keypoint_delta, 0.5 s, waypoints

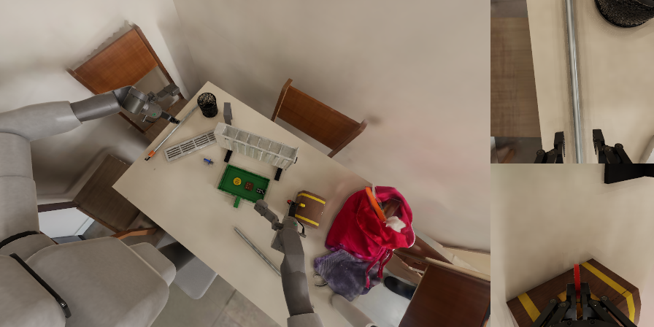R 199 814 43, 30 81 51, 29 -58 76, 5. L -340 809 445, 19 95 25, 80 0 -59, 30. Camera 871, 0 96 27, 100 0 0

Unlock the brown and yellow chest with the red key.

R489525476519457549513455535 L500500500497501502504500497
